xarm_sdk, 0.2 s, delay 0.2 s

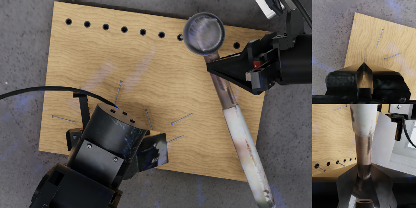R 395 -50 120, -7 87 -49, -15 48 87, 20. L 284 132 52, 6 14 -99, 99 7 7, 1. Camera 428 4 708, -14 5 -99, -2 -100 -5
right.set_servo_cartesian([394.5, -49.7, 120.1, 119.5, 5.5, -172.4])
right.set_gripper_position(204)
left.set_servo_cartesian([283.9, 131.6, 52.2, 175.8, -8.0, 94.8])
left.set_gripper_position(7)

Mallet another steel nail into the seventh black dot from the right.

right.set_gripper_position(0)
left.set_servo_cartesian([359.6, 97.6, 66.5, 172.2, 33.8, 116.3])
left.set_gripper_position(0)
